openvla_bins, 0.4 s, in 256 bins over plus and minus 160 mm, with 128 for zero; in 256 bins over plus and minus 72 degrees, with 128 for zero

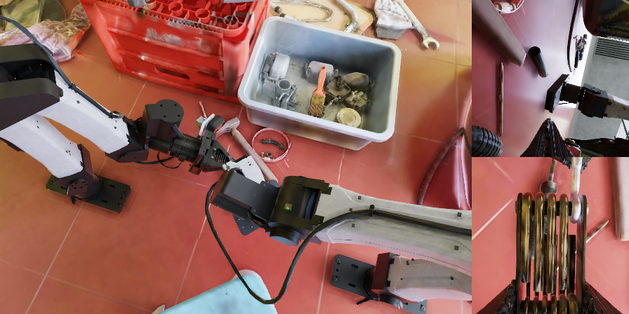R 27 96 638, -19 4 98, 87 -45 19, 40. L -6 17 691, 92 33 21, 34 -40 -85, 0. Camera 728, 1 -41 -91

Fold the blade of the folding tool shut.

130 128 128 128 128 128 0 129 114 103 128 128 128 0
